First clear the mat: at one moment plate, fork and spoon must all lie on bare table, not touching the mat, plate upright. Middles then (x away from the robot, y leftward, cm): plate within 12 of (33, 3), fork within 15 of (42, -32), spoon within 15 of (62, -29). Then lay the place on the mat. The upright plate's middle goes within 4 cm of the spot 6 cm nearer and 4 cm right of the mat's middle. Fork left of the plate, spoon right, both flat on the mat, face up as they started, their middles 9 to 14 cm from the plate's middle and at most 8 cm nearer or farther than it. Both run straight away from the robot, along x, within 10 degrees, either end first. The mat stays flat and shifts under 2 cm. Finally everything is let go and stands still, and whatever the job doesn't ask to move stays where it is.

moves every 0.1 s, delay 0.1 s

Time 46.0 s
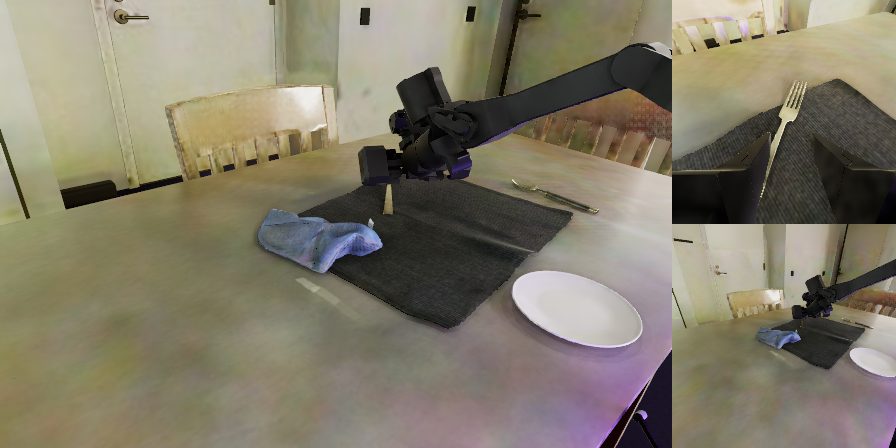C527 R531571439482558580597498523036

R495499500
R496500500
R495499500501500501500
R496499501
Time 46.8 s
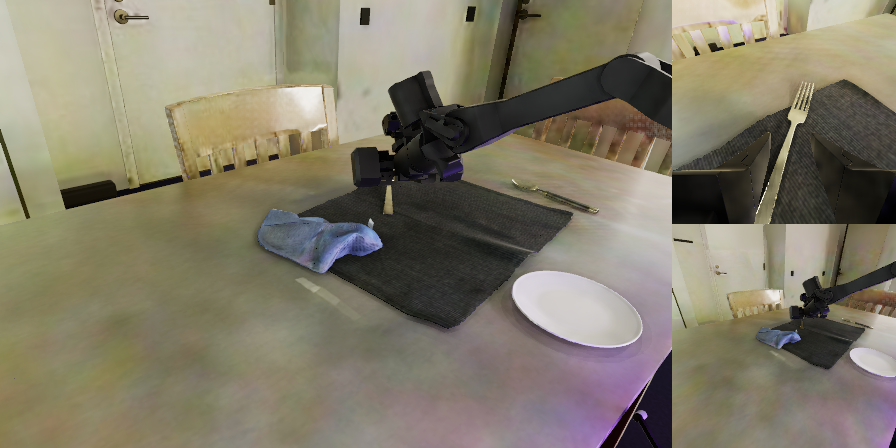C527 R529571439482556581597499523036

R500501501
R499503501
R498502501501500500500
R497504501501499500500
R499503501
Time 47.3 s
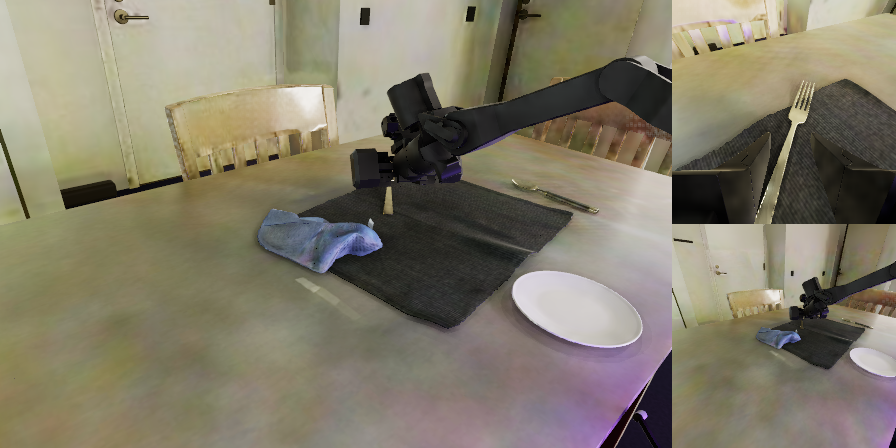C527 R529572440482556581597499522036

R498501501
R499504501
R499504501501499500500
R499505501
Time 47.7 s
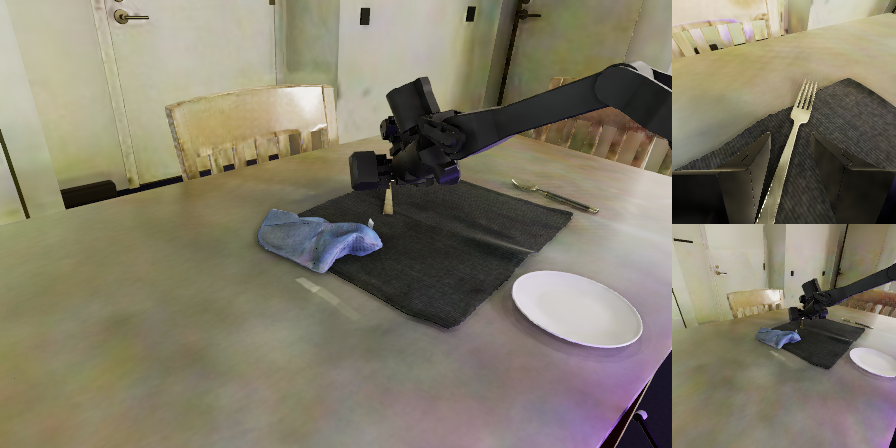C527 R528573440481555581597499523036

R500504501
R500503501
R499504500
R499505501
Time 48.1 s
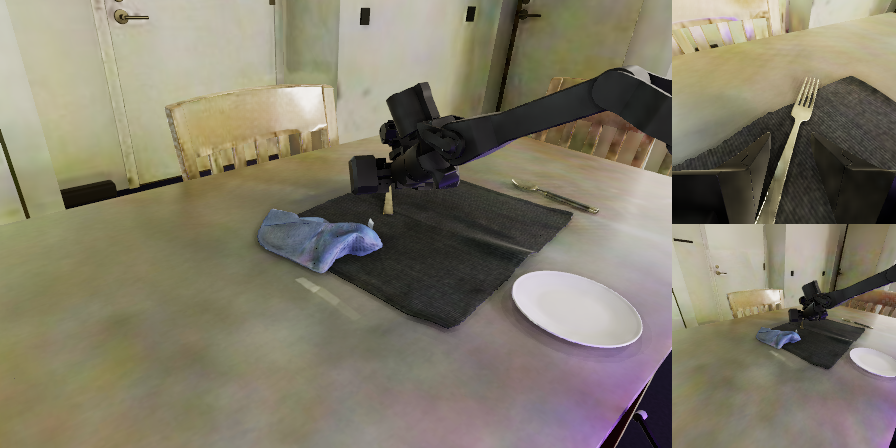C527 R528575440481555581597499524036

R499505500
R500503500
R500503500
R500503500
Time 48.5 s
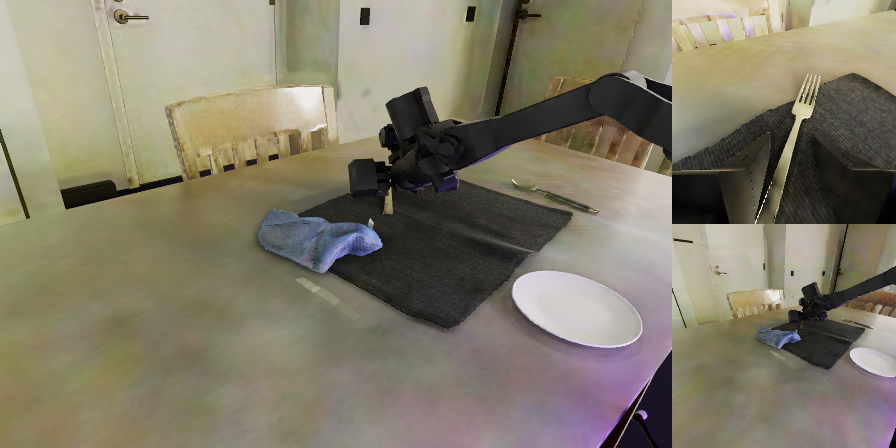C527 R528576440481555581597499524036

R499504501
R500505500
R500504500
R500505500
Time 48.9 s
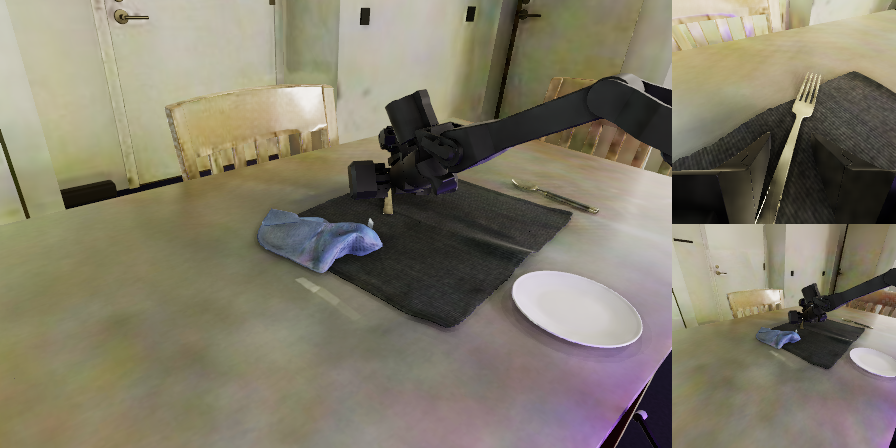C527 R528577441480554582597500524036

R500500500
R500500500
hold
hold
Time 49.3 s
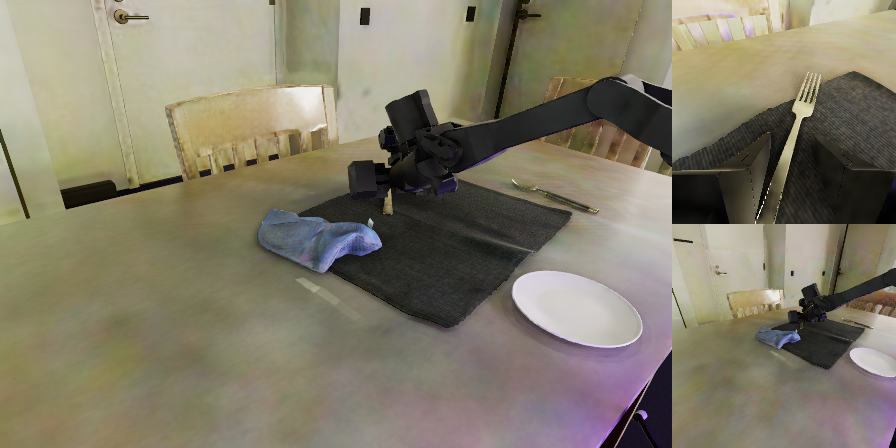C527 R528577441481554582597499524036

R500500500
R500500500
hold
hold
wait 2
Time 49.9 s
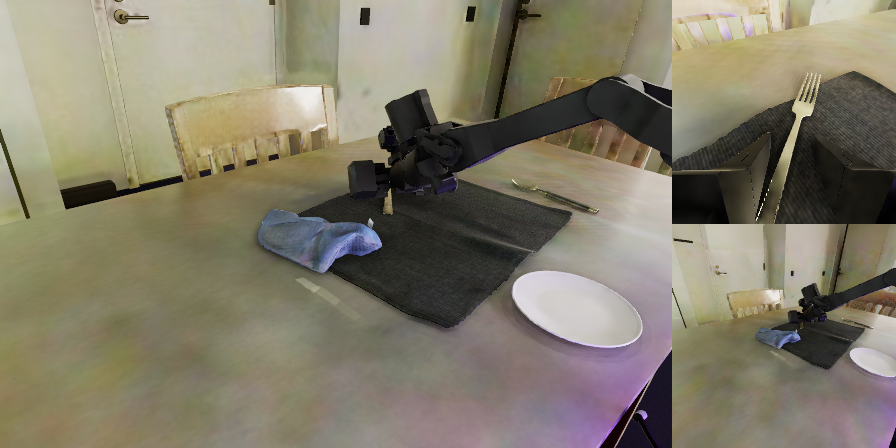C527 R528577441481555581597499524036

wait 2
R501501500500500500463
R500499500501500500463
R500500499500500500479
R501500501500500500493
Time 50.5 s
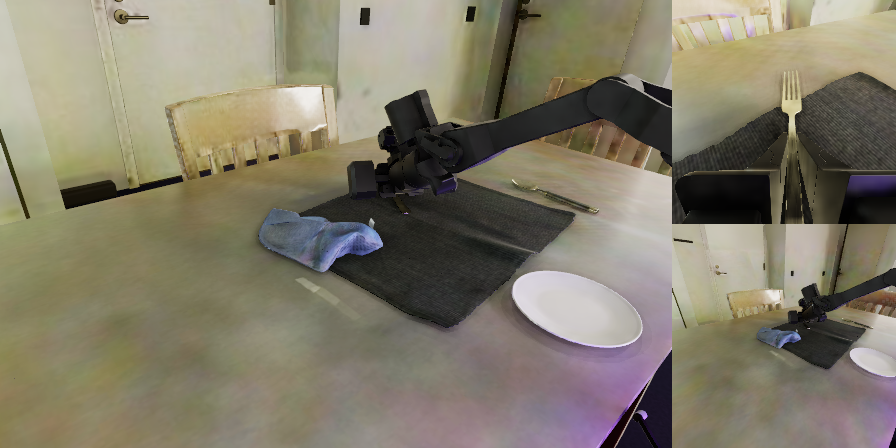C527 R527577440480554582597499524006

R500500500500500500493
R500500500500500500493
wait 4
R502488500
R502475499
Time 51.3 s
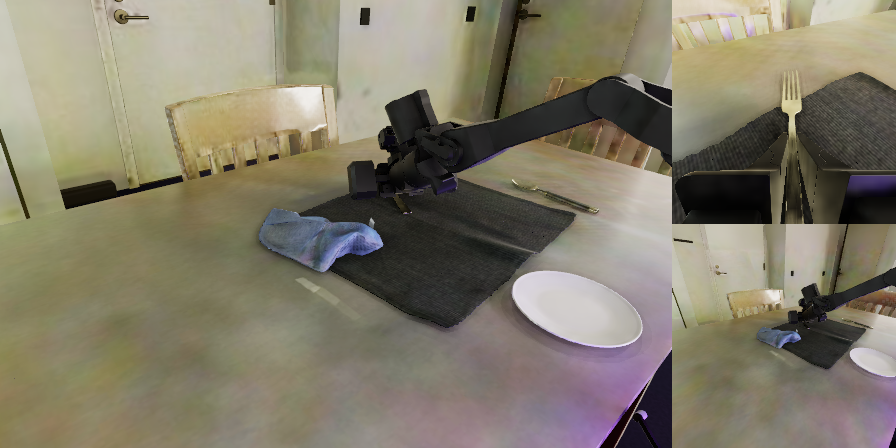C527 R528577440481555581597499524006

R507477499
R510485499500499500493
R513493499
R514494500500498500493
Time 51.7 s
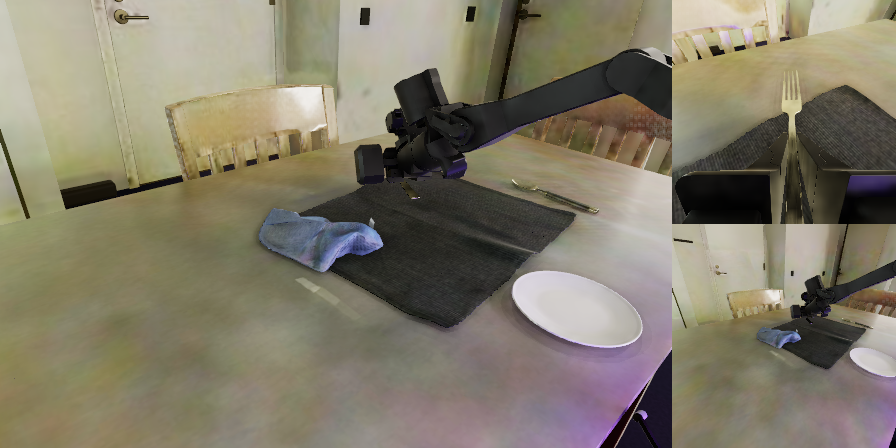C527 R532570440481556581597499524006

R513491499
R514491500500498500493
R509495500
R509497500
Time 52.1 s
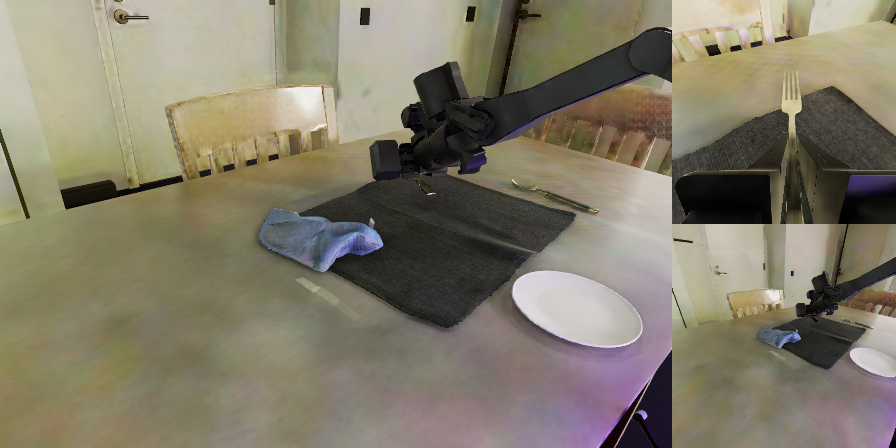C527 R537567440479556580596499527006

R511499498
R514500498
R514498500500499500493
R514500499
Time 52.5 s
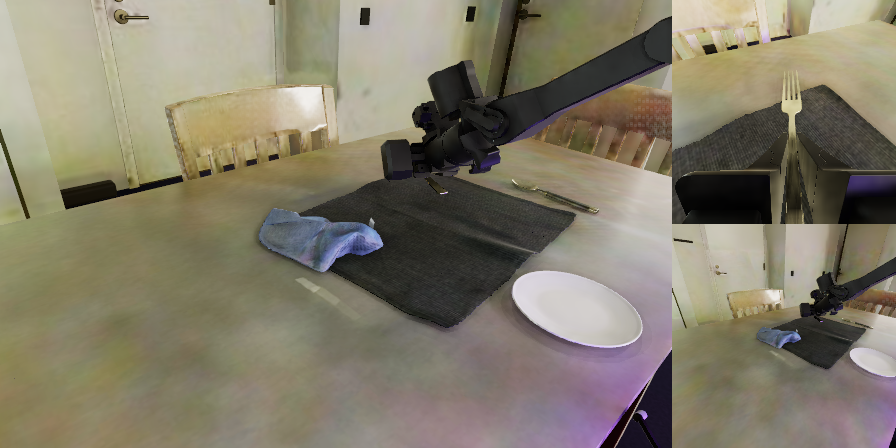C527 R542567439478556580596499527006

R514499499
R515499500500499500493
R512499500
R512498500
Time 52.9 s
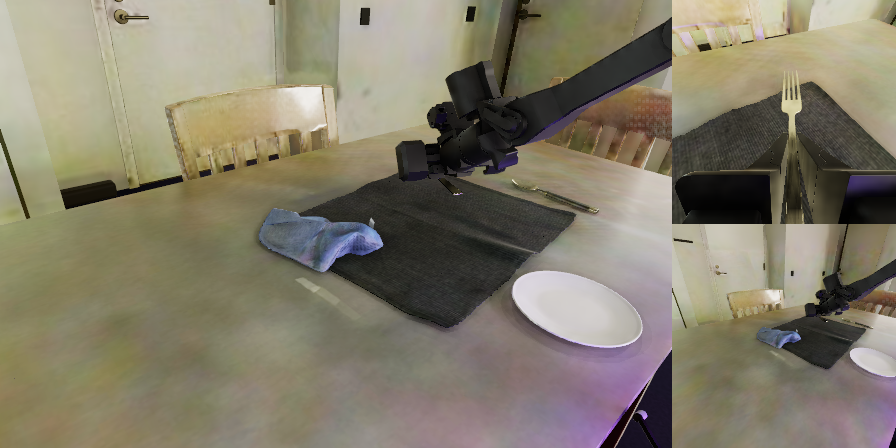C527 R547567439478556580596499528006

R513498499500499501493
R515499500
R515500500500499500493
R514498500
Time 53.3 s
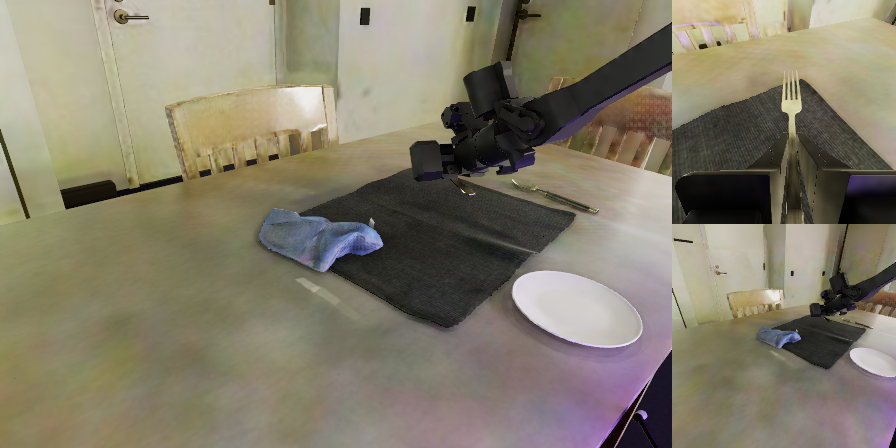C527 R552567439477557579596500529006

R513498498
R515499499499499500493
R511499500
R511499500
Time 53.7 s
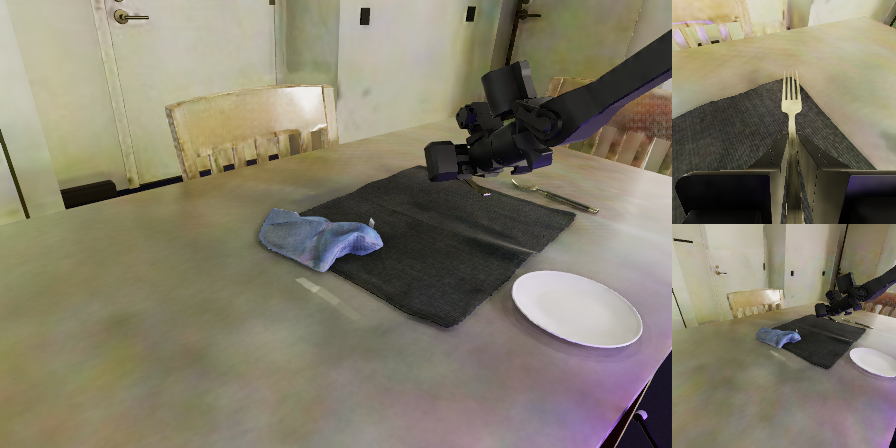C527 R559567439476557578596500529006

R512499499
R513499499
R515499499
R515499499500499500493
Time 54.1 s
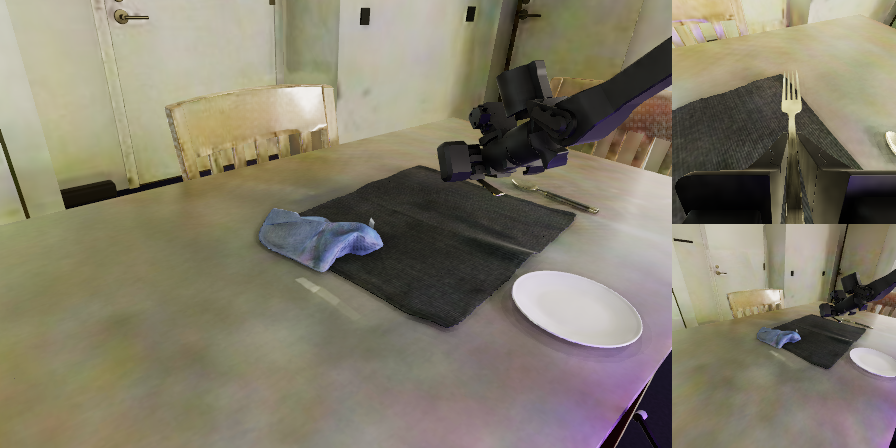C527 R564567438476557578596500529006

R514498500
R514498500
R510499499
R511500499
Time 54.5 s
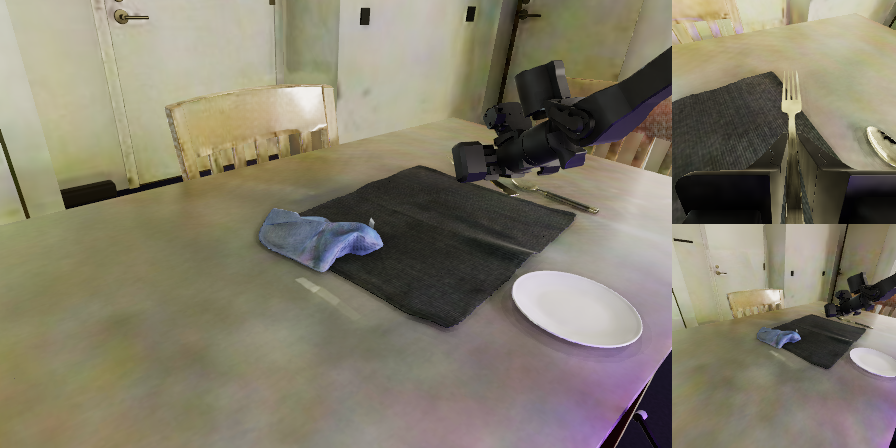C527 R569567438476558578595500530006

R512499499
R514498500
R516497500
R514498499501499500493
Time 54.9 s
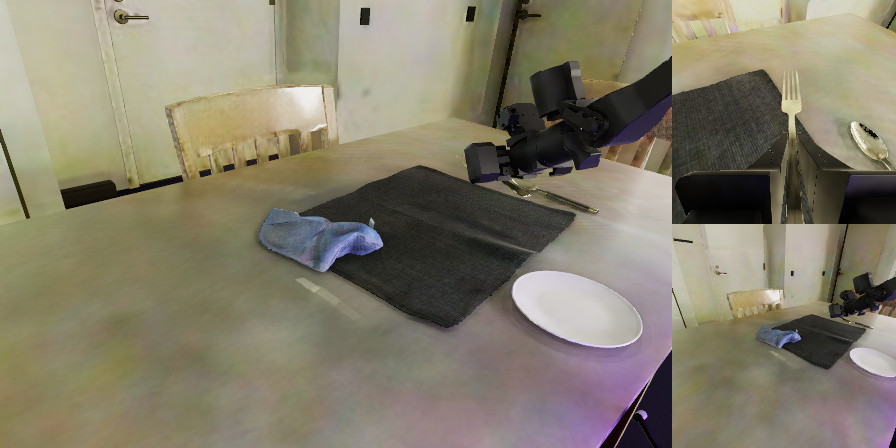C527 R574567438475558578595500530006

R513499499
R515499500
R510498500
R510499499
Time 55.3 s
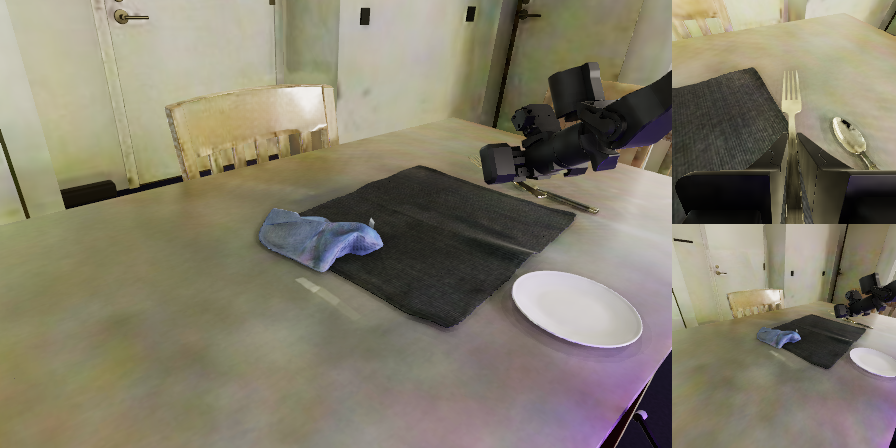C527 R580567438475557578595500530006

R513499499
R514498499
R515499500
R513499499
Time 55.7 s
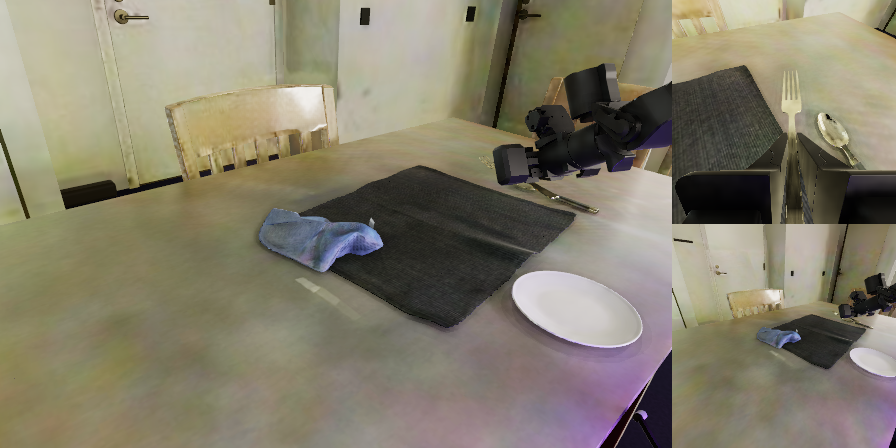C527 R586567437475557578595500530006

R513499499
R515499500
R512498500501499500493
R512498500
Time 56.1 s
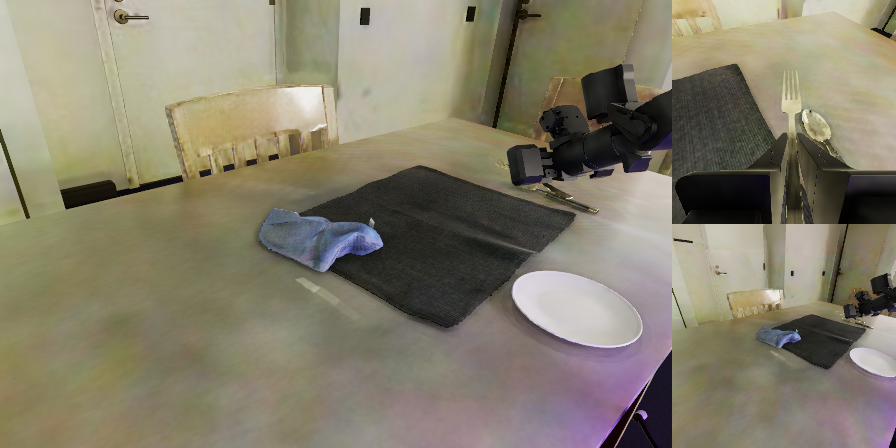C527 R591567437475557578595500531006

R512499499
R513499499
R515498500
R514498499
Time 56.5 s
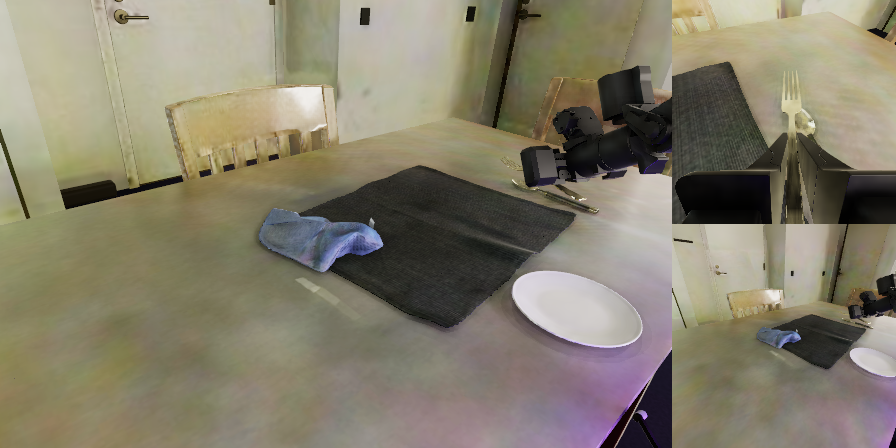C527 R596567437474557578595501531006

R514499499
R515499500
R511498500
R511499499
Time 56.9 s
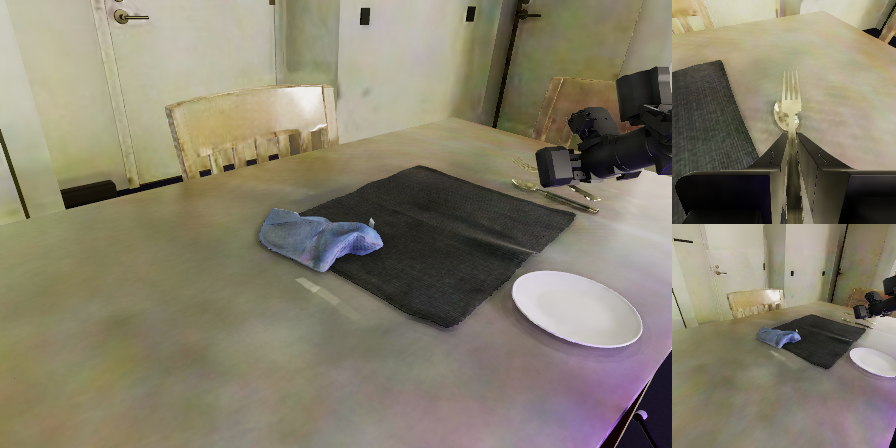C527 R602567436474557578595501531006

R513499499
R515499499
R515498500
R515498500
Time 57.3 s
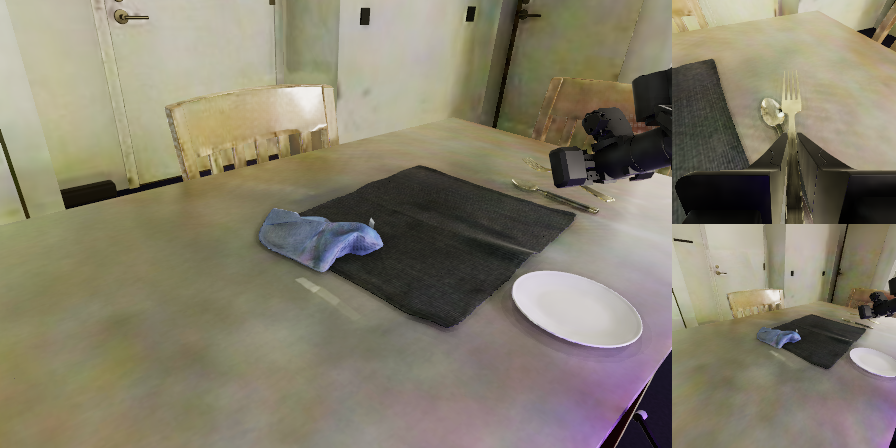C527 R607567436474557578595501531006

R514499500
R514499500
R511499500
R511500499
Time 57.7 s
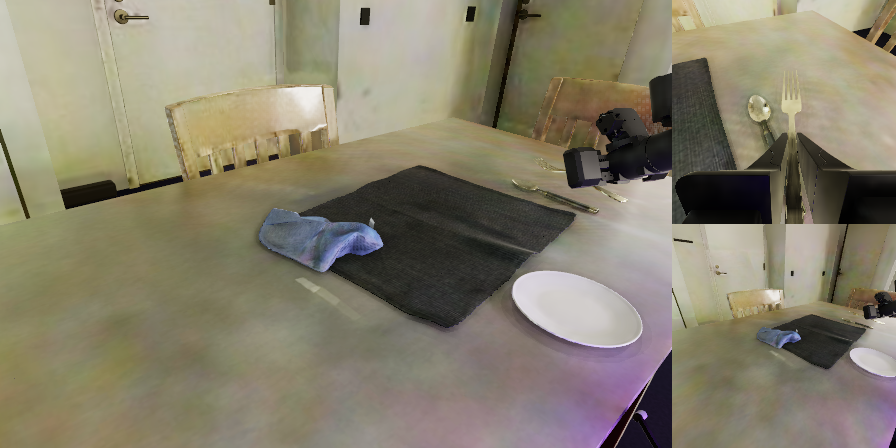C527 R613567436474557578595501531006

R512500499501500500494
R513501499
R514501499
R514501500
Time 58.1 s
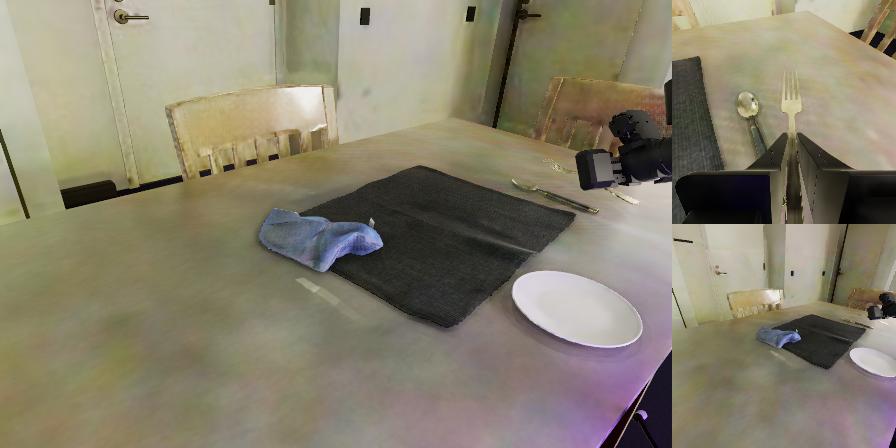C527 R617568436474556578595501531006

R514502500501500500494
R513502500
R510501499
R508503500
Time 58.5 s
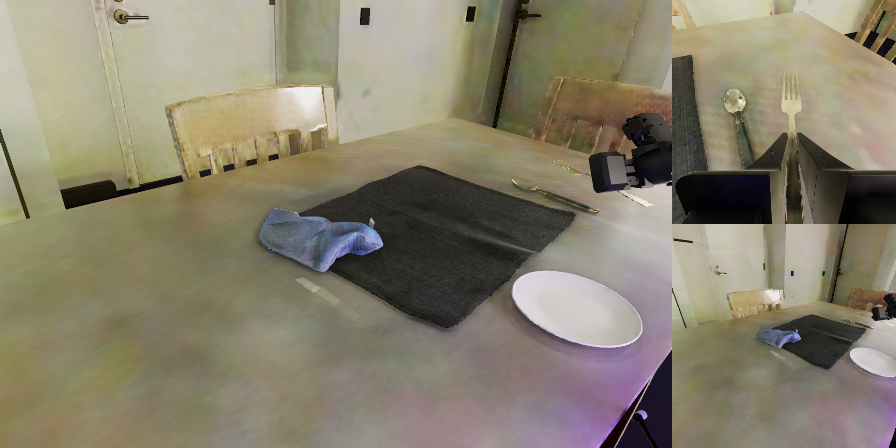C527 R623568436474555579595501531006

R506506500
R503507500
R503507500
R504506500501501500494
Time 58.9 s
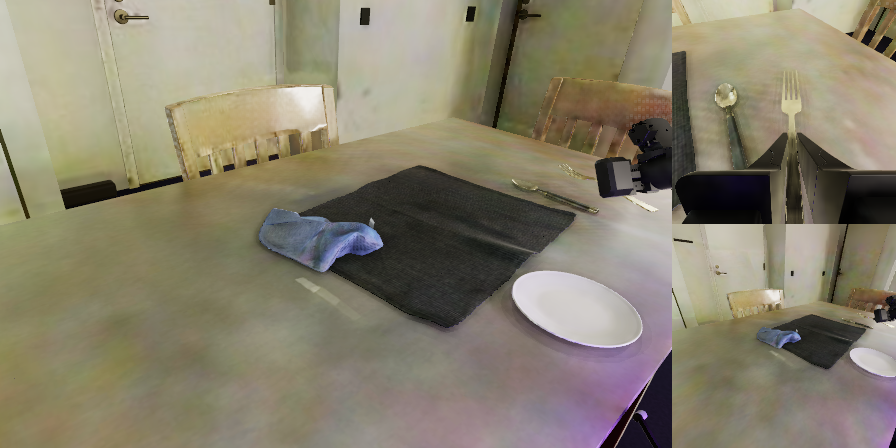C527 R625571435474555579595501531006

R503505500
R503505500
R503504501
R502504500
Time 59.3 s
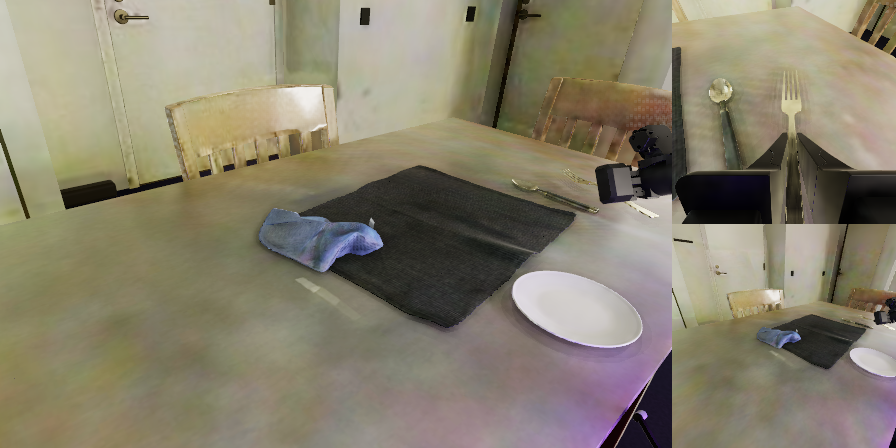C527 R626573435474555579595501530006

R502503500
R502503501
R502503500
R503503500
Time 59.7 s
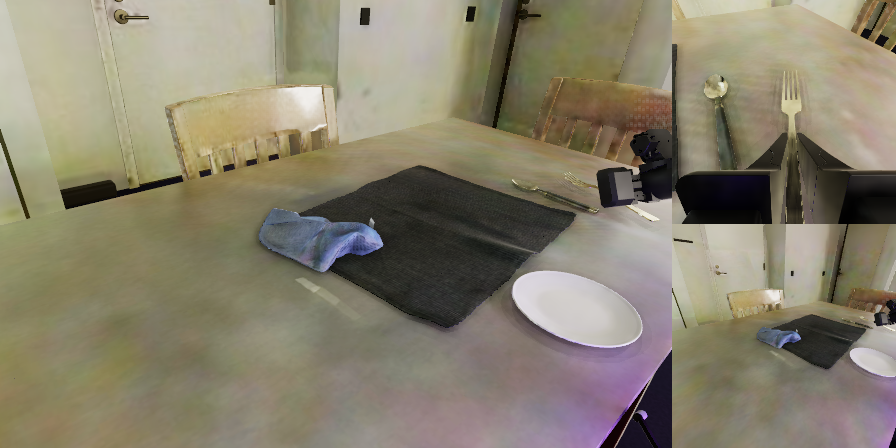C527 R627575435474555579595501530006

R502503501
R503503501
R502503500
R502503500
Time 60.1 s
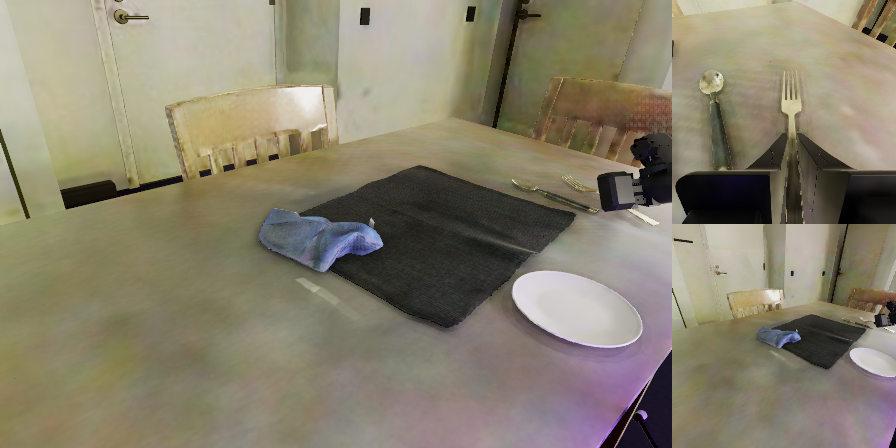C527 R628576435474555579595501530006

R502503500
hold
hold
hold
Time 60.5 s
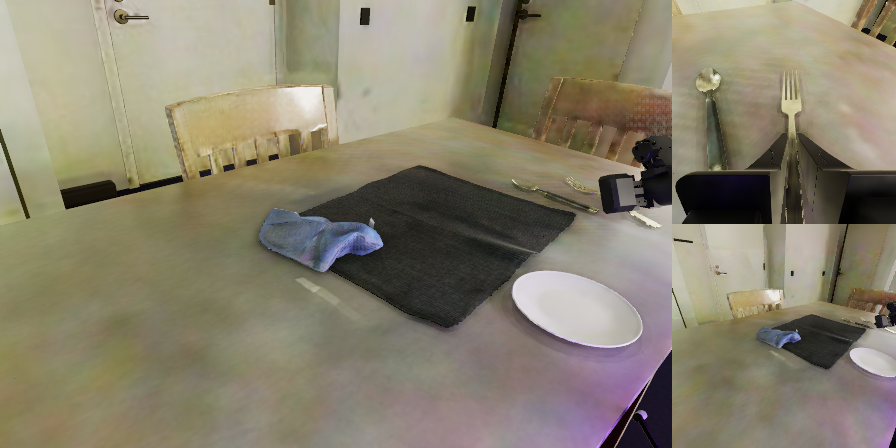C527 R629577435474555580595501530006

hold
R500499500500500500524
R499500500500500500524
R500500501500500500520
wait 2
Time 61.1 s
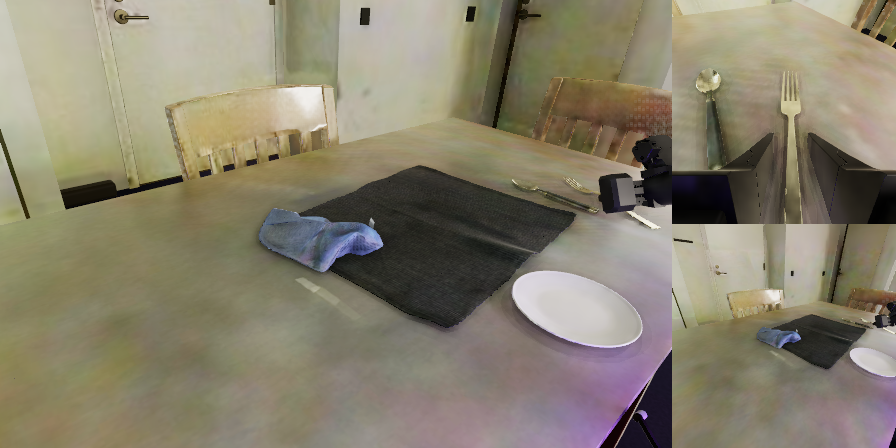C527 R629577435474555580595501530030

hold
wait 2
R500494499496500498500
R500489499491500497500
R500489500486500495500
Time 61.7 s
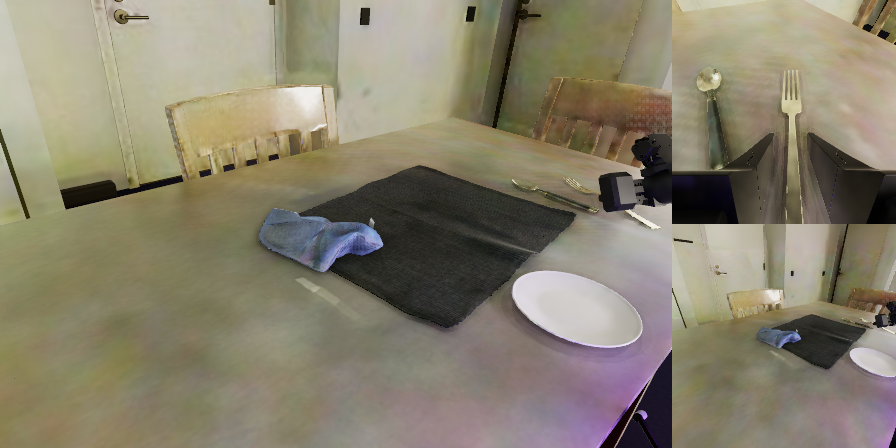C527 R628575435475560576595501530030

R500494500483501494500
R500496500482501494500
R500497500481500494500
R500496500482500495500
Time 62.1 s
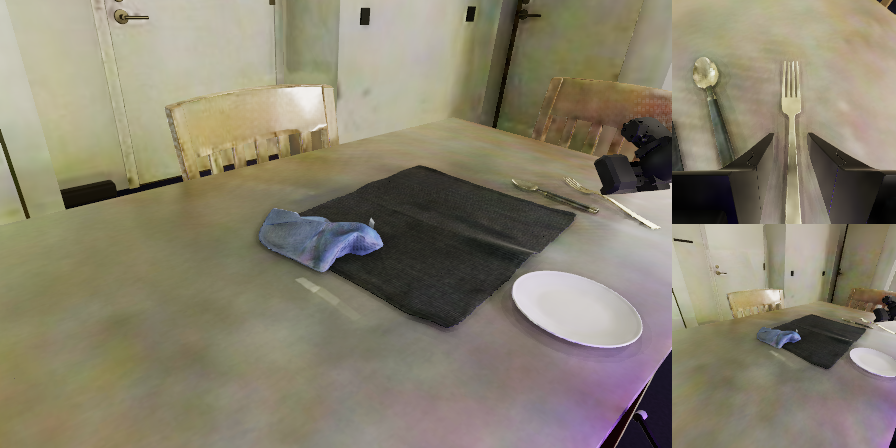C527 R628573435481579559596501530030

R500495501483500495500
R500496501490500497500
R501499500497500498500
R500501500
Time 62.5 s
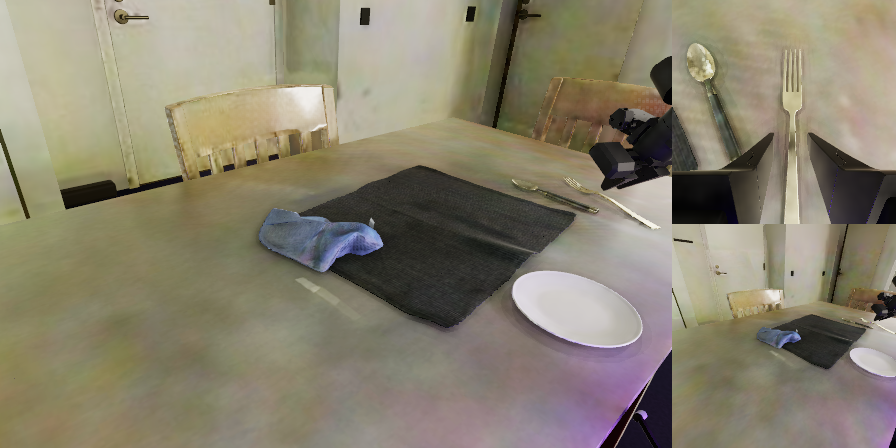C527 R628572435485587546595501530030

hold
hold
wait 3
R501502499
R502504499500501500500
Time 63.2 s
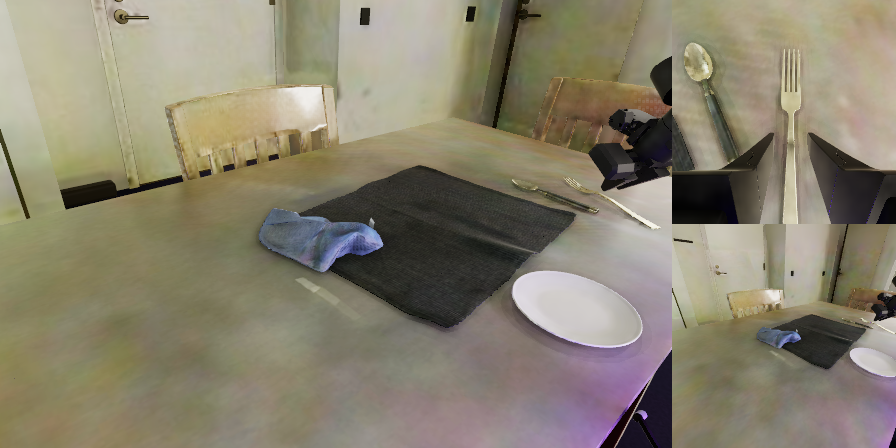C527 R629572435485587546595500530030

R501503499500502500500
R502504499
R501503499
R501503499500501501500
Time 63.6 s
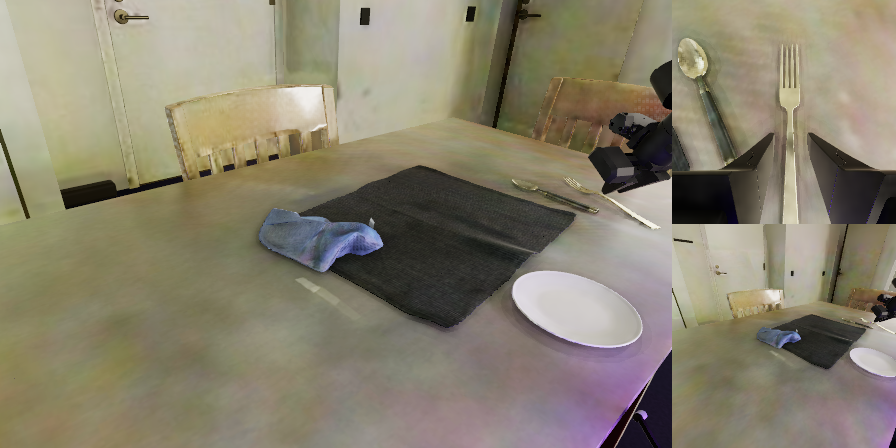C527 R629574435486588546596500529030

R502505499
R502505499500502500500
R502504499
R501503499
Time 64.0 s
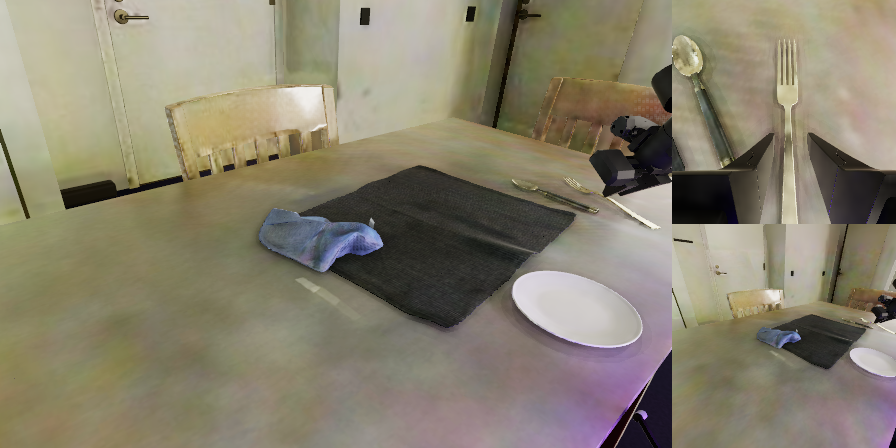C527 R630575434487587547596500527030

R500502500
R501505500
R501504501
R501505501
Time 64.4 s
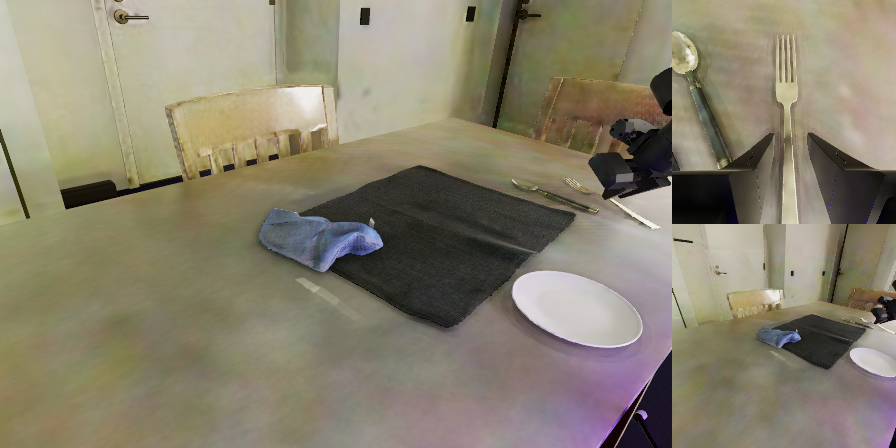C527 R630577434487587547596500526030

R500504499
R500504499
R500504500
R500504500
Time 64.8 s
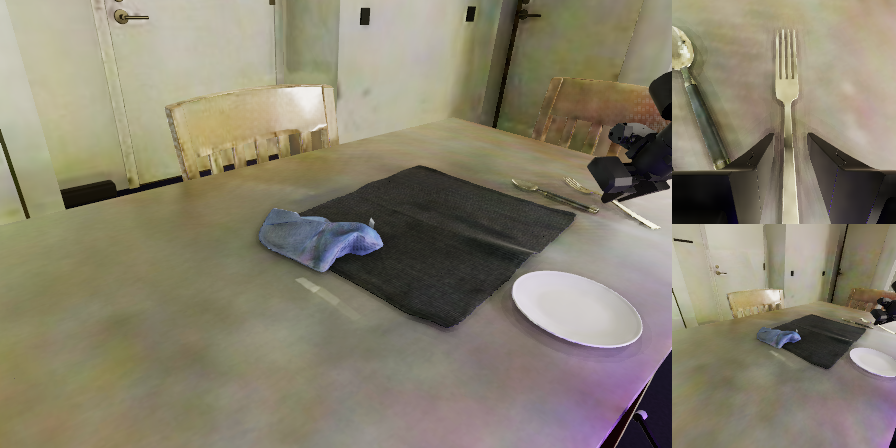C527 R630578434487587547596500526030

R500504500
R500504500
R500504500
R500500500
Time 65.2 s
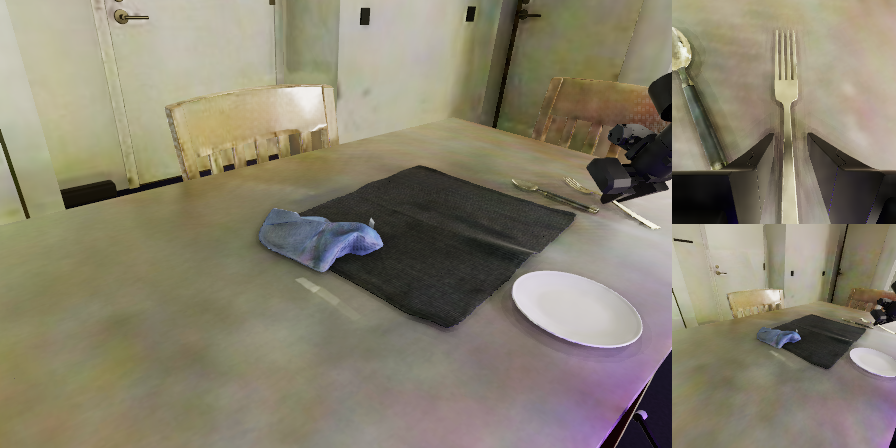C527 R630578434487587547596500526030

R500500500
hold
hold
R500500500
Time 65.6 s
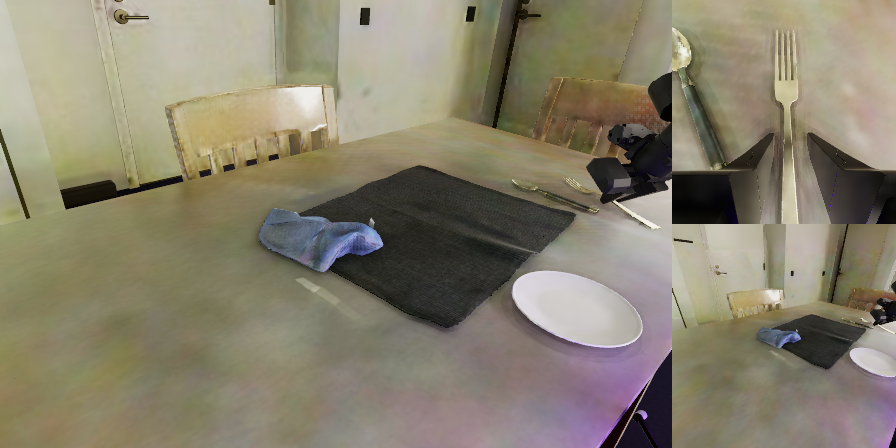C527 R630578434487587547596500526030

R500498500
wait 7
R500500500500500500470
R499499500501500500470
R500501500500500500485
R500500500500500500494
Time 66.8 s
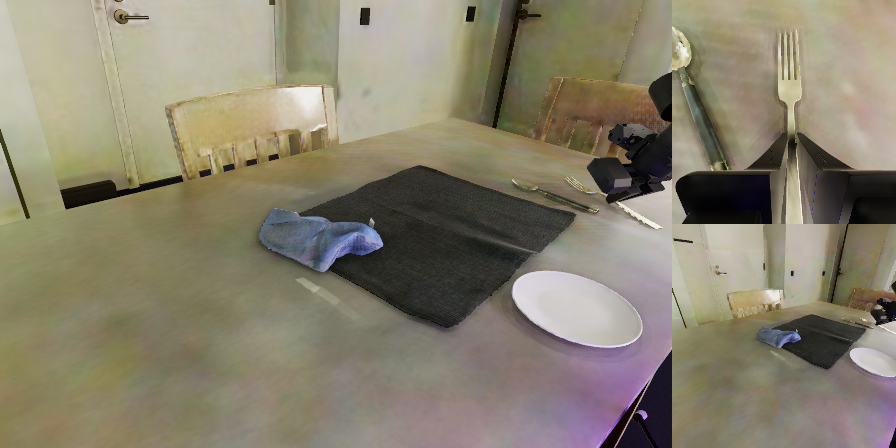C527 R630578434487587547596500526006

R500500500500500500494
R500501500500500500494
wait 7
R500487500
R500475499
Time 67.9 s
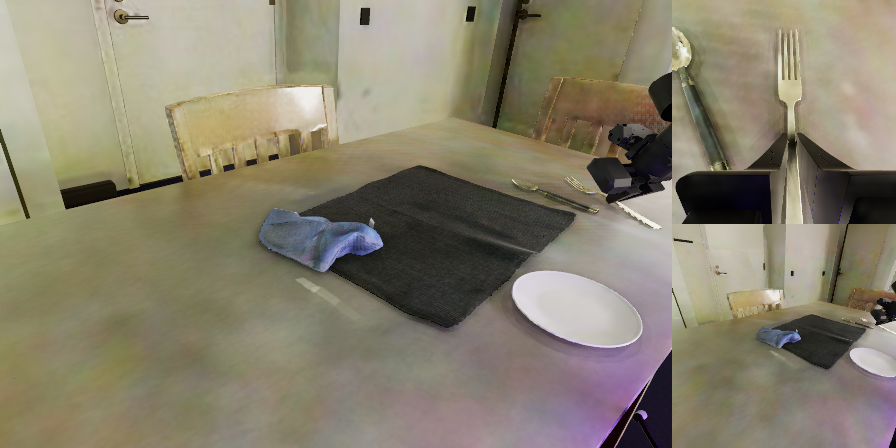C527 R630578434487588546596500526006

R489468494
R477467489
R477481489500498500494
R483494493
